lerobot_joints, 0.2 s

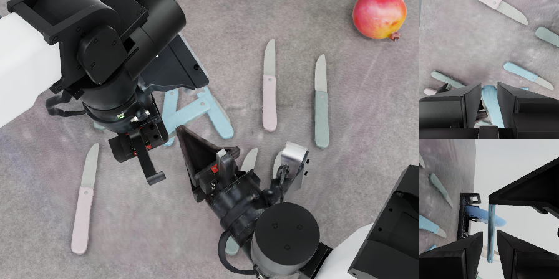R joints 56 109 20 87 21 90, 273 0 127, 82 57 -2, 1 2 100, 17. L joints -42 103 89 -67 2 26, 269 48 138, 6 -14 -99, 93 37 1, 19. Camera 2 -15 723, 41 -2 -91, -1 -100 2
{"right_j1.pos": 55.7, "right_j2.pos": 108.6, "right_j3.pos": 20.2, "right_j4.pos": 86.9, "right_j5.pos": 20.8, "right_j6.pos": 90.3, "right_grip.pos": 19, "left_j1.pos": -42.0, "left_j2.pos": 103.0, "left_j3.pos": 89.1, "left_j4.pos": -67.5, "left_j5.pos": 2.4, "left_j6.pos": 26.0, "left_grip.pos": 20}

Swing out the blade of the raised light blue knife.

{"right_j1.pos": 55.7, "right_j2.pos": 108.2, "right_j3.pos": 19.9, "right_j4.pos": 87.1, "right_j5.pos": 20.5, "right_j6.pos": 90.0, "right_grip.pos": 19, "left_j1.pos": -42.0, "left_j2.pos": 103.0, "left_j3.pos": 89.1, "left_j4.pos": -67.4, "left_j5.pos": 2.4, "left_j6.pos": 26.0, "left_grip.pos": 0}
